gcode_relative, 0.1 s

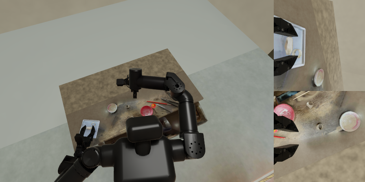R 483 11 119, 0 0 -100, 100 -8 0, 35. L 277 380 22, 90 -8 -43, -9 -100 0, 53. Camera -120 29 1254, 49 -3 -87, -7 -100 -1

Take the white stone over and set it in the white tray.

T1 G91 G1 X0.0 Y0.0 Z0.0 A0.0 B0.0 C0.0 S35.6
T2 G91 G1 X0.1 Y0.8 Z-0.1 A0.0 B0.0 C0.0 S12.0
